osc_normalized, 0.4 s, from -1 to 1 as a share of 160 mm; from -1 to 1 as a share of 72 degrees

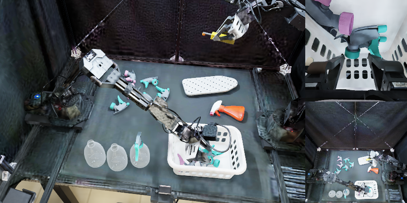R 104 -130 408, 22 68 -70, -95 32 1, 19. L -174 -154 58, -9 -70 -71, 99 -13 -1, 43. Camera -669 -1 900, 66 9 -75, 13 -99 0

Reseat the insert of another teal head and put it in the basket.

[0.000, 0.000, 0.000, 0.000, 0.000, 0.000, 1.00, 0.136, 0.281, 0.505, 0.056, 0.155, 0.199, -0.41]
